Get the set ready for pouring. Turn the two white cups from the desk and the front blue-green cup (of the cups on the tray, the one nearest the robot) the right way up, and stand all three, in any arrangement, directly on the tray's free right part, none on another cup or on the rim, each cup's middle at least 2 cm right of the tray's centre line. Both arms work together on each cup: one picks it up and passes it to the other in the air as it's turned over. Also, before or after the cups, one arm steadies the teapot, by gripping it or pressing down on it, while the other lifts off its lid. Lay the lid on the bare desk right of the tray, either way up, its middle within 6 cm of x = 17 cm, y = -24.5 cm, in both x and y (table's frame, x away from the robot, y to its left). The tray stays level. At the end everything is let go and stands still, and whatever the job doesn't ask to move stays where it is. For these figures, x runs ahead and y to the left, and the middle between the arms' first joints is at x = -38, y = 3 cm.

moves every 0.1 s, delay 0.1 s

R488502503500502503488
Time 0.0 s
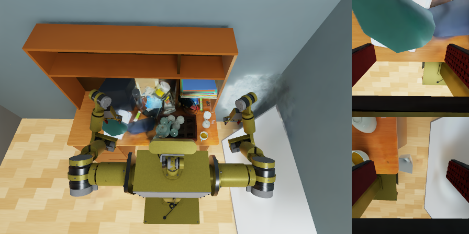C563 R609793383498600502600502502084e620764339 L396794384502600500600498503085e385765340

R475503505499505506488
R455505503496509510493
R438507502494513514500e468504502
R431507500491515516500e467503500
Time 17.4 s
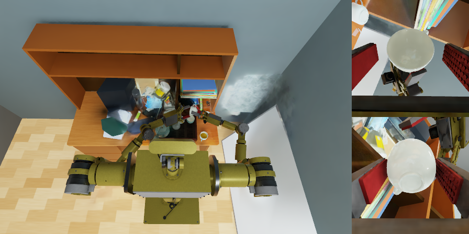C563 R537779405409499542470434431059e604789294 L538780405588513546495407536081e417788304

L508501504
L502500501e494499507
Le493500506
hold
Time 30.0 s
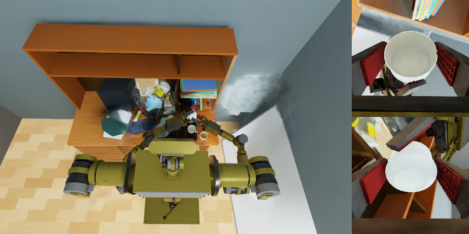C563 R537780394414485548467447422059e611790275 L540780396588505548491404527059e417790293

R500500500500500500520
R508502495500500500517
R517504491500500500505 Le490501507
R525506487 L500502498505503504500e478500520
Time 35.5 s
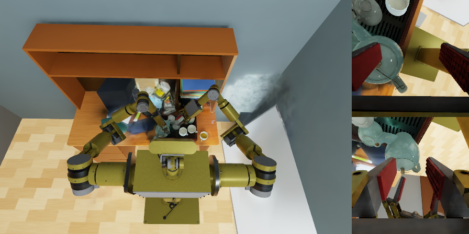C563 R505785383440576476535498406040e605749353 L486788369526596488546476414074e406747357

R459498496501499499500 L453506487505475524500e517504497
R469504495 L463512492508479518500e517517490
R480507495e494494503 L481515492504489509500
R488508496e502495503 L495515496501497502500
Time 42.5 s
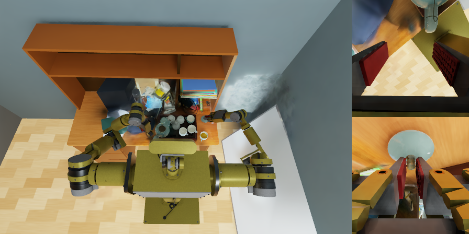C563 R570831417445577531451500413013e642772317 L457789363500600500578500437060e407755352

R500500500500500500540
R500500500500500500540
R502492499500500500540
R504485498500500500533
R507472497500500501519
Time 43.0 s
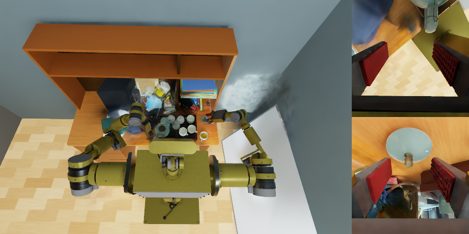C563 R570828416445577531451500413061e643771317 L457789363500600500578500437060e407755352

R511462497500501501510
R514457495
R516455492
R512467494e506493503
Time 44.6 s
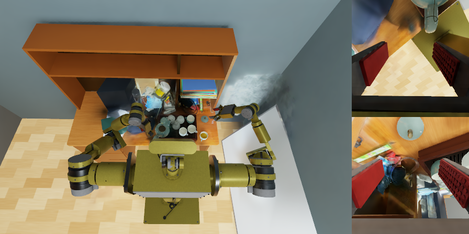C563 R577805412445577531451500413070e650765319 L457789363500600500578500437060e407755352

hold
hold
hold
hold
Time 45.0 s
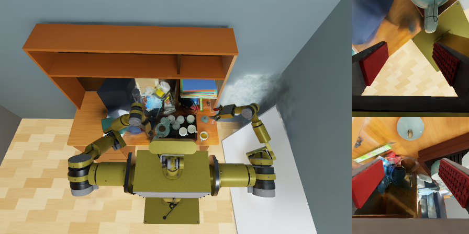C563 R577805412445577531451500413070e650765319 L457789363500600500578500437060e407755352

done
